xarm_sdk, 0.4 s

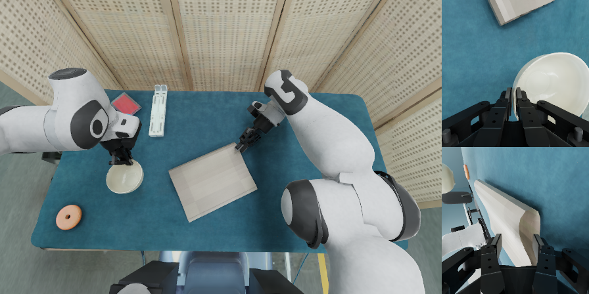R 572 -80 46, -64 61 -47, 21 -45 -87, 42. L 459 319 141, -28 -2 -96, -96 -6 28, 6. Camera 285 -9 759, 37 2 -93, 7 -100 1
right.set_servo_cartesian([572.1, -80.4, 45.9, -118.2, 9.1, 41.4])
right.set_gripper_position(423)
left.set_servo_cartesian([459.0, 318.5, 140.8, 164.0, -0.2, -86.6])
left.set_gripper_position(59)

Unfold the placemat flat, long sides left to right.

right.set_servo_cartesian([561.0, -74.5, 45.9, -119.1, 7.6, 40.9])
right.set_gripper_position(23)
left.set_gripper_position(2)
